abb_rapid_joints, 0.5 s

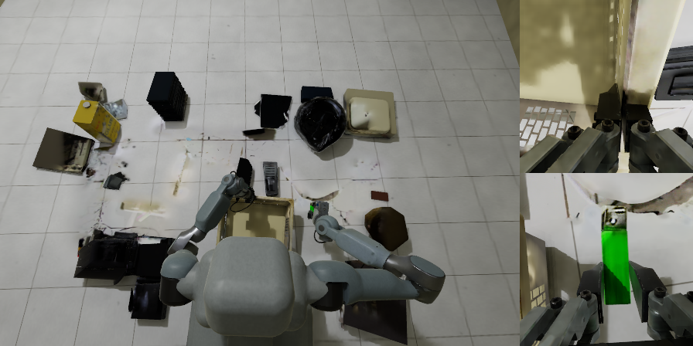R joints -54 13 -27 123 99 -16 47, 311 -309 192, 37 -2 -93, -4 -100 0, 22. L joints 49 -74 1 -88 -136 -25 -80, 379 2 135, -4 -41 -91, 100 -5 -2, 2. Camera 77 -9 1464, 33 0 -94, 4 -100 2
T_ROB_R: MoveAbsJ [-53.8,12.6,-27.3,122.9,99.0,-15.8,47.0], vmax, fine, tool0;
T_ROB_R: g_MoveTo 22.1;
T_ROB_L: MoveAbsJ [48.9,-74.3,1.0,-88.0,-135.6,-25.4,-80.2], vmax, fine, tool0;
T_ROB_L: g_MoveTo 2.4;

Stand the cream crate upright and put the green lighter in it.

T_ROB_R: g_MoveTo 0.0;
T_ROB_L: MoveAbsJ [44.9,-72.6,5.5,-83.0,-141.3,-27.4,-78.6], vmax, fine, tool0;
T_ROB_L: g_MoveTo 0.0;
